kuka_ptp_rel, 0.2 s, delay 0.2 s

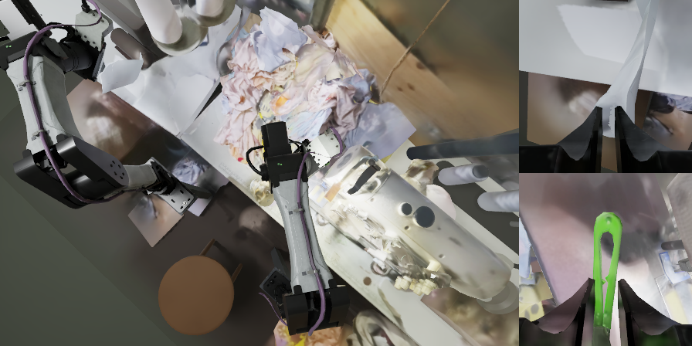R joints 50 112 94 -62 49 63, 334 -42 137, 66 -39 -64, -37 -91 18, 16. L joints 68 80 72 -49 20 58, 155 581 186, 50 34 -79, 16 -94 -31, 9. Camera 150 7 806, 11 8 -99, 65 -76 1

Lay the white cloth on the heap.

R: GRIP(45.7)
L: PTP_REL {A1 -1.22, A2 -2.06, A3 -0.06, A4 -1.38, A5 0.32, A6 1.17}
L: GRIP(0.0)
